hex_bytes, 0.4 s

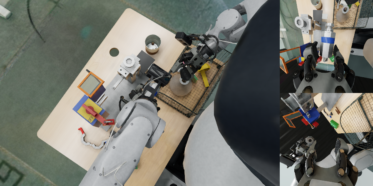R 144 832 246, -68 53 -50, 67 73 -15, 58. L 22 761 143, 8 89 44, 84 18 -51, 47. Camera 1107, 0 98 20, 100 0 0

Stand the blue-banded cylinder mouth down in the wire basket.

7586568A89CE69296081880780D8017FA80A803FFF
